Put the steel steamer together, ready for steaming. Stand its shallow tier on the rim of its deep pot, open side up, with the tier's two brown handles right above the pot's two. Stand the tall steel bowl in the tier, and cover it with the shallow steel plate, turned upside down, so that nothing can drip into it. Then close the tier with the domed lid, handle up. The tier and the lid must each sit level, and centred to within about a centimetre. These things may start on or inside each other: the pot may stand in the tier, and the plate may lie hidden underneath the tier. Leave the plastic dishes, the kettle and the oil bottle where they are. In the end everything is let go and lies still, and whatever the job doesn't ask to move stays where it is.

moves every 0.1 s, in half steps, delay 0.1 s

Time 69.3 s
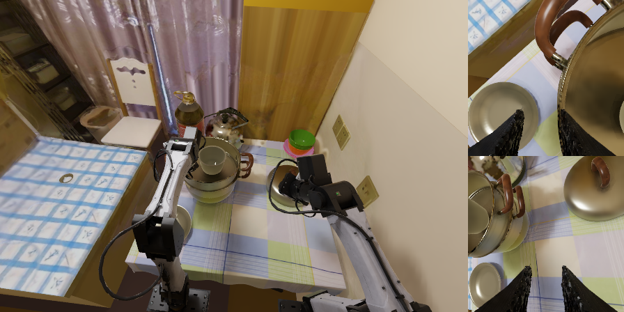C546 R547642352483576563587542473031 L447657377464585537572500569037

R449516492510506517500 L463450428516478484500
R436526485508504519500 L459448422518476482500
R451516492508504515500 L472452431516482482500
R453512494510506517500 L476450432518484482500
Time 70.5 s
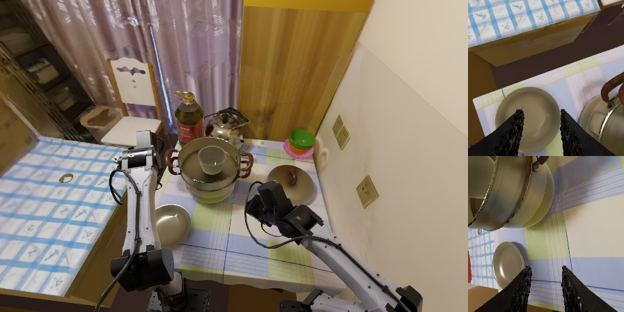C546 R519662344464573558577559474031 L421646358456582536542483589037

R441518497507506521500 L487444439524488485500
R430532490505504522500 L476438436526486485500
R443528495504504518500 L488440447525490487500
R441530499502504518500 L492436451527494491500
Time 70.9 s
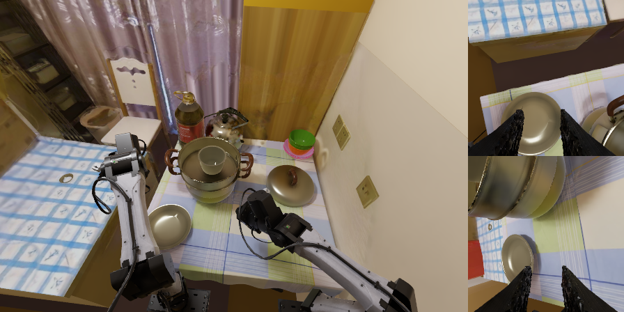C546 R509667341457570557571565474031 L413643351455582535530477593037

R437534499502504520500 L494438448527496491500
R427542493503502522500 L483436442527492491500
R441534493502502518500 L496438452525496493500
R441530495504504518500 L497444458523498493500
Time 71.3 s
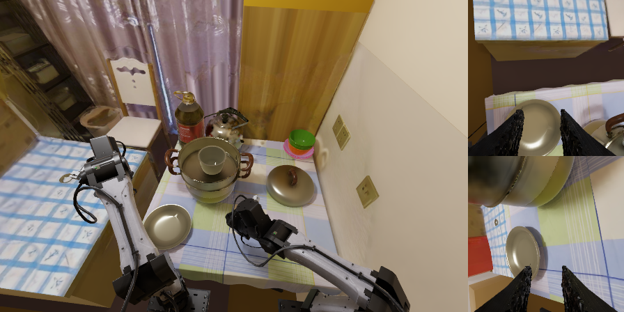C546 R500675338451568555567570473031 L404639345453581535519471594037

R435528496504504520500 L491450461523498491500
R426540491502502520500 L477450456523494491500
R443536493502504516500 L489456471521498493500
R445532494504504518500 L491462479521500491500
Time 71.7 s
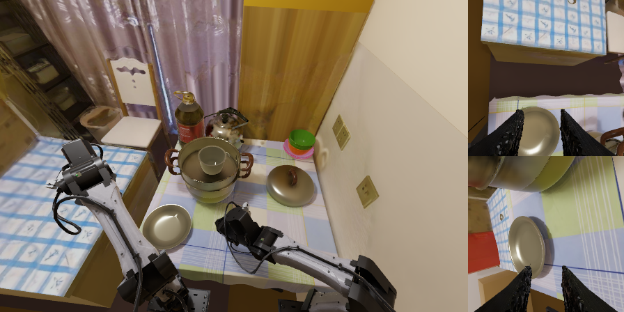C546 R490682335446565553562574473031 L396634338450579535508465593037

R439528493504504520500 L487462477523500491500
R428538488502502520500 L476452467525494491500
R443534491502502516500 L489454475524498495500
R442532489502504518500 L513462494520508496500
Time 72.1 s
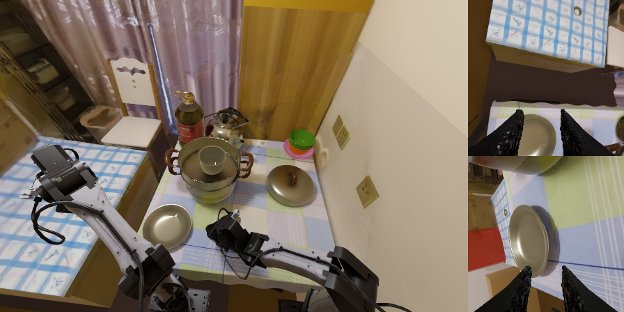C546 R480689333441562551557577473031 L387632332448579534498459591037

R438530489505504522500 L531472506516514496500
R428538484503502524500 L533472510514514496500
R446532488502502518500 L531472506512512499500
R442520505504504518500 L529470507512512499500
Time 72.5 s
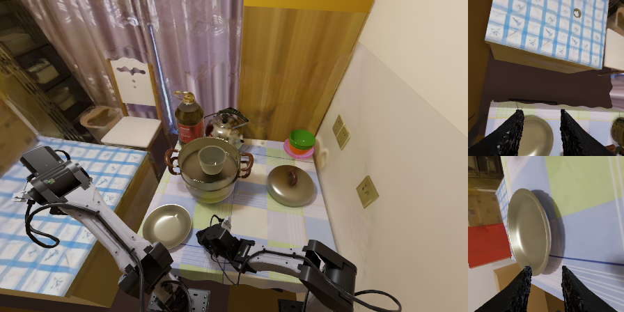C546 R471697330436559549552581472031 L387631331449579535497458591037

R434510518506504519500 L531472504512512501500
R422510521506502519500 L529472507512512501500
R434494518508502517500 L531472506512510501500
R455476511508502515500 L514468512517508504500
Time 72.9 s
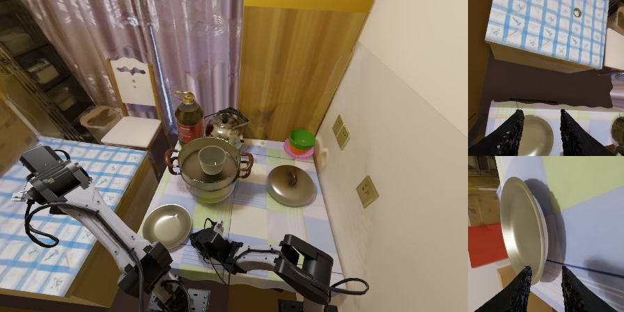C546 R463704331434557549549582471031 L386631332450579535497458591037

R473470507508502513500 L502466518519504506500
R481476506507502509500 L493464523521502508500
R484482504505502507500 L487464526521502510500
R486484504505502507500 L493462523521502510500
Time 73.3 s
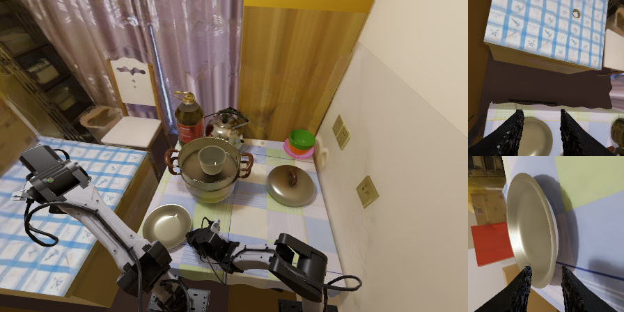C546 R460702332432554549546584472031 L385632333449578535497457590037

R486484504505502505500 L502460516519502508500
R486486504505502505500 L507462511519502506500
R492492503504502503500 L511466509517504504500
R496496502504502502500 L511464509517504506500
